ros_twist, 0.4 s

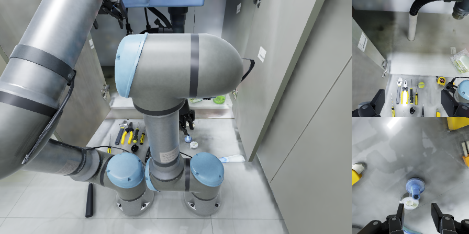R 315 -97 80, -23 -27 -94, 76 -65 0, 46. L 369 208 568, 48 2 -88, 2 -100 -1, 88. Camera -344 -41 739, 76 1 -65, 0 -100 -2

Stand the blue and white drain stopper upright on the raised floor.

right_twist: {linear: {x: -0.003, y: 0.000, z: -0.051}, angular: {x: 0.00, y: 0.00, z: 0.00}}
right_gripper: {position: 0.046}
left_twist: {linear: {x: 0.000, y: 0.000, z: 0.000}, angular: {x: 0.00, y: 0.00, z: 0.00}}
left_gripper: {position: 0.088}
